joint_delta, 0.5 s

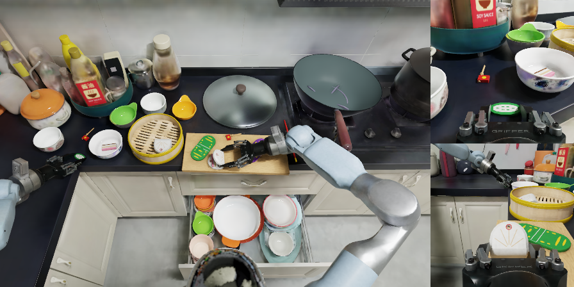R joints -122 -49 79 79 95 9 -60, 529 -9 50, -5 93 -36, 100 5 0, 66. L joints 73 29 -6 -73 -110 -7 47, 561 565 8, 78 -37 -50, -43 -90 0, 50. Camera 2 18 891, 58 0 -82, 0 -100 0

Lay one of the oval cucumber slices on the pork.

R500500500500500500500459 L476517509502492521514458
